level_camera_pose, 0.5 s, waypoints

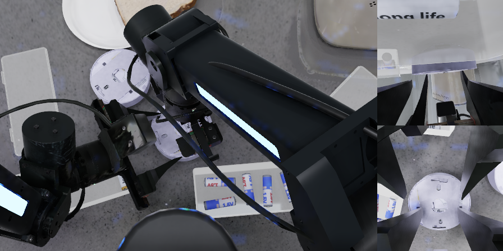R -8 668 216, 0 100 -2, -40 2 92, 54. L -40 660 190, 80 42 42, -43 -9 90, 72. Camera 719, 0 95 30, 100 0 0
R498667304500600498460502592054 L490665298580542542457491590072

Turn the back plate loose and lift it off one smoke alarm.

R498667304500600499460501592043 L492667297580542542457492590083
